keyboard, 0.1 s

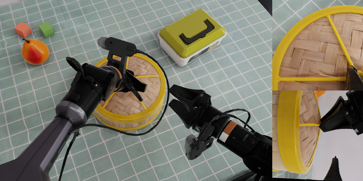R 91 605 323, -76 11 64, -8 -99 7, 55. L -29 656 412, 22 81 55, 93 -1 -37, 13. Camera 772, 0 87 49, 100 0 0

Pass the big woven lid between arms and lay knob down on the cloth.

R> x1 L> r6 x13
